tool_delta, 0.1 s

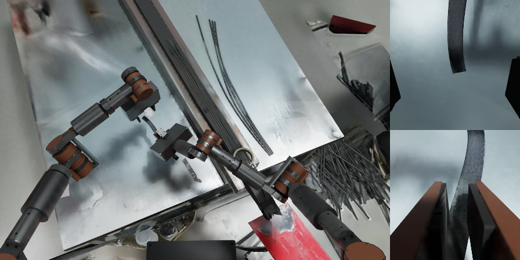R -156 1170 447, -57 65 50, 68 3 73, 11. L -207 1117 521, 1 100 0, -76 1 -66, 66. Camera 1315, -1 93 37, 100 1 0

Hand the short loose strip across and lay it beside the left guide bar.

R502496499501500499494 L500500500500500500499
